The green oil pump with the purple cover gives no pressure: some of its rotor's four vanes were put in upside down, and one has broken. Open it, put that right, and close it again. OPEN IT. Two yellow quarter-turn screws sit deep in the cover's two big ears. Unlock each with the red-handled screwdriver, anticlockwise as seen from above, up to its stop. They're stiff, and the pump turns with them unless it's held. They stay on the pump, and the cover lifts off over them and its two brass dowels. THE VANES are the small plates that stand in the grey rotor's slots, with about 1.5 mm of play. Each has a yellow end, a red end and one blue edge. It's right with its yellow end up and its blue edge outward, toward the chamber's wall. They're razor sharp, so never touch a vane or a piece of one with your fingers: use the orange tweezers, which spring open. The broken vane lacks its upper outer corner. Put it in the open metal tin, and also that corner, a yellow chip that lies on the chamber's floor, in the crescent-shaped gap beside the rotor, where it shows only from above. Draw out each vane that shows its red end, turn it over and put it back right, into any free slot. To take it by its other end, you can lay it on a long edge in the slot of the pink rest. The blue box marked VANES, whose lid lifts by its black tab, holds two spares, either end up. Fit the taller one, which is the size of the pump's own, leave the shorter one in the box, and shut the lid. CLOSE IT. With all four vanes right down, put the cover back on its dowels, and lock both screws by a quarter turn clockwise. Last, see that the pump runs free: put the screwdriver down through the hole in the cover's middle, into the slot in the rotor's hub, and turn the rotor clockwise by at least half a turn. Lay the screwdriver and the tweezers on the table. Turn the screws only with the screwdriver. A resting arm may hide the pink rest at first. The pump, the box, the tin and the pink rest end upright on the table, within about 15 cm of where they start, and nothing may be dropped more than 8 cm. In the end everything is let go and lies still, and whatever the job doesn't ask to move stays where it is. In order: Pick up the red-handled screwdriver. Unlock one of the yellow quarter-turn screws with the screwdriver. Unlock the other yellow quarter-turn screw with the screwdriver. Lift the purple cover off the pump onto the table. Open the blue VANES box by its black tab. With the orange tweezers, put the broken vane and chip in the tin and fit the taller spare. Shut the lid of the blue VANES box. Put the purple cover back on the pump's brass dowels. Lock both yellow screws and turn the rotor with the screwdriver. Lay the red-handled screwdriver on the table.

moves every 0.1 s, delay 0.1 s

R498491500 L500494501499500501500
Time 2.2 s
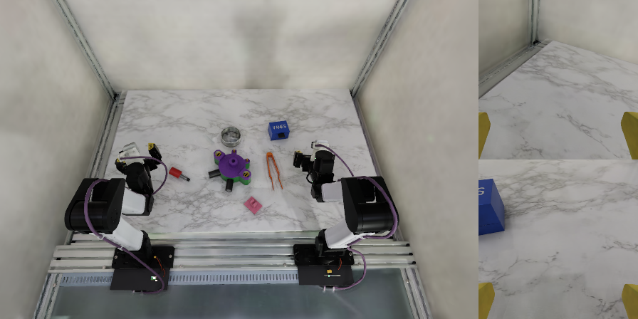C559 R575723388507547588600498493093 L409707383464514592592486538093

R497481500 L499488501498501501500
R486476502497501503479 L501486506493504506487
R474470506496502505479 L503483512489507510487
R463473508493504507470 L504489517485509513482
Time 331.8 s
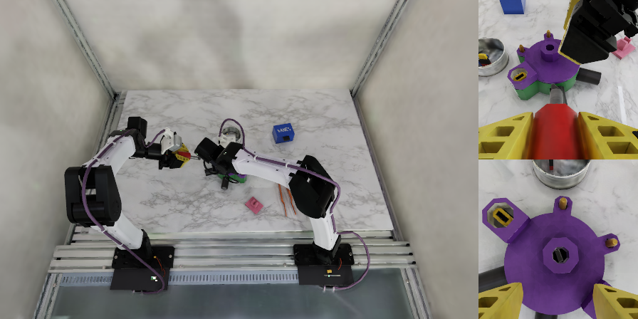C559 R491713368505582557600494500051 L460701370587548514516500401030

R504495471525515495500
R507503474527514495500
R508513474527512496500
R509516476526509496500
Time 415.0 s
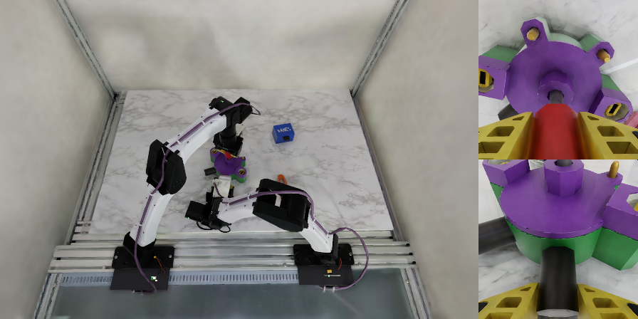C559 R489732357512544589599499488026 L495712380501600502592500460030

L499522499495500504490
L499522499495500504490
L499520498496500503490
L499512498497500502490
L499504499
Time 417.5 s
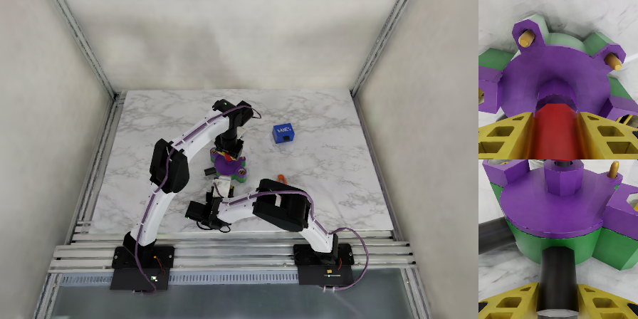C559 R489732357512544589599499488026 L495717379498600498586501449030

L500500500500558499490
L500500500500561500490
L500500500500563500490
L500500500500564500490
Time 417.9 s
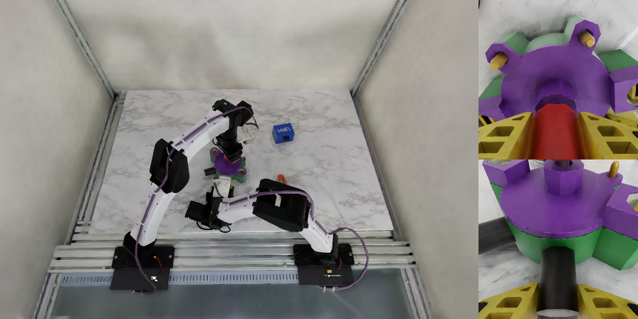C559 R489732357512544589599499488026 L495717379499600498546499411030

L500500501501565500490
L500500501501565500490
L500500501501566500490
L500500501501566500490
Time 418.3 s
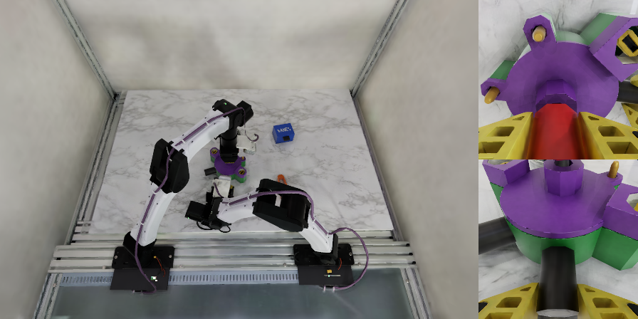C559 R489732357512544589599499488026 L494717378500600498487498401030

L499500501501566500490
L500500501501548500490
L500500502502530500490
L500500502502515500490
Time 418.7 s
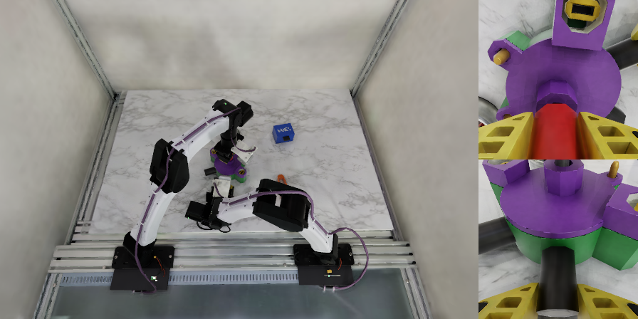C559 R489732357512544589599499488026 L494717378500600497440498420030

L500500502502508500490
L500500502502504501490
L500500502502502501490
L500500502
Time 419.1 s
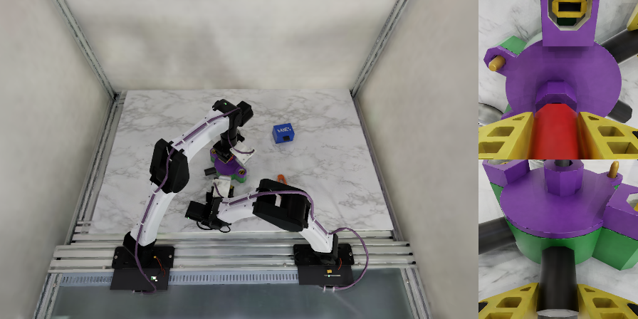C559 R489732357512544589599499488026 L494717378500600497436498423030

L500500502
L500500502502501501518
L500500502502501501518
L500500502502501501517
L500499503
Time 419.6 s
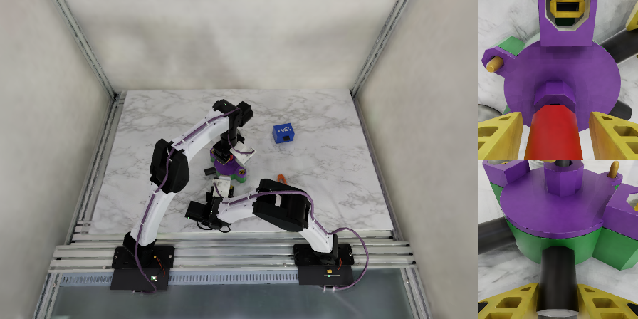C559 R489732357512544589599499488026 L494718378499600497436497424047

L501499503
L501499502
L501499501501478500500
L501499500501455500500
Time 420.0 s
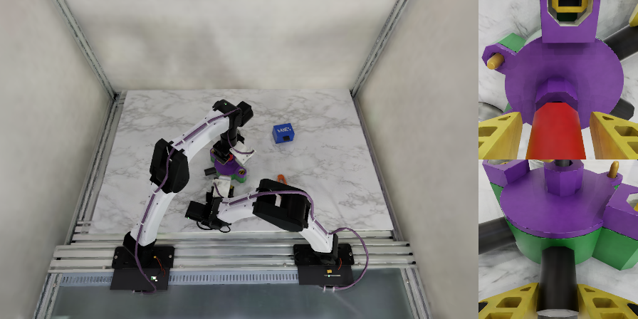C559 R489732357512544589599499488026 L494718379499600498437498422047

L501499500501436500500
L501498500501425500500
L502497500501420500500
L502497500501417500500
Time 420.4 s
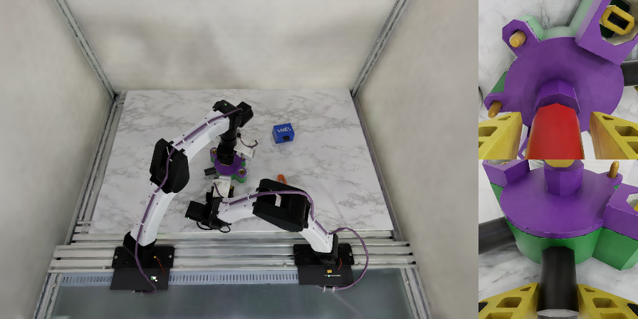C559 R489732357512544589599499488026 L494718379498600498493498400047

L502497500501416500500
L502497501501416500500
L502496501501415500500
L502497501501415500500
